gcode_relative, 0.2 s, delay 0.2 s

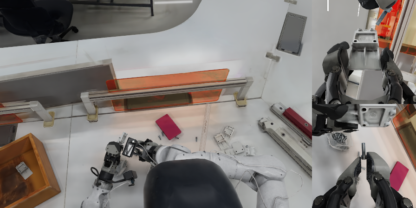R 425 102 266, 50 61 -62, 86 -44 26, 8. L 436 180 279, 86 -43 26, 19 -20 -96, 48. Camera 59 38 1257, 50 -3 -87, -10 -99 -2

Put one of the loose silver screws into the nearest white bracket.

T1 G91 G1 X2.5 Y4.4 Z-0.4 A-0.5 B0.5 C0.4 S0.0
T2 G91 G1 X0.0 Y0.0 Z0.0 A0.0 B0.0 C0.0 S4.3
